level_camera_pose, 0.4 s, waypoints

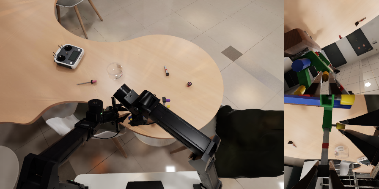R -39 679 333, -8 85 53, -99 0 -14, 16. L -69 753 309, 81 43 38, -12 -52 84, 11. Camera 877, -1 88 48, 100 1 0
R490670333492585553401500486016 L483688327581543538488448584011

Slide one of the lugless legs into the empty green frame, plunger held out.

R490671333492584553401499487000 L483688327581543538488447584000
